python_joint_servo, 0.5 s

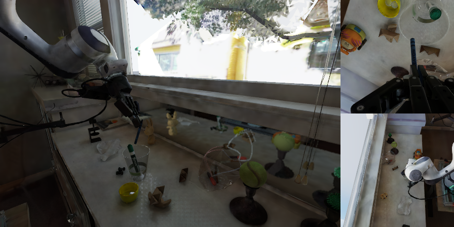R joints 9 -10 10 -135 -38 114 90, 468 23 211, 10 -58 -81, 79 54 -28, 6. Camera 208 -444 396, 63 72 -28, 75 -66 -2
arm.servo_j([0.152, -0.166, 0.178, -2.351, -0.657, 1.992, 1.573])
arm.gripper.move(0.006)

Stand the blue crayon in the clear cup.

arm.servo_j([0.115, -0.138, 0.199, -2.322, -0.593, 1.924, 2.186])
arm.gripper.move(0.000)
